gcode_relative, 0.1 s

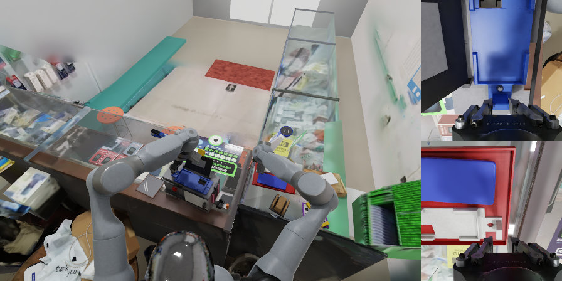R 686 -401 66, 47 -17 -87, 33 94 -1, 25. L 568 94 185, 15 28 -95, -87 49 0, 26. Camera -105 -49 1154, 67 -5 -74, -6 -100 1

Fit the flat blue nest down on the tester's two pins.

T1 G91 G1 X0.0 Y0.0 Z0.0 A0.0 B0.0 C0.0 S25.5
T2 G91 G1 X-0.6 Y-0.8 Z-0.1 A0.0 B0.0 C0.0 S0.0
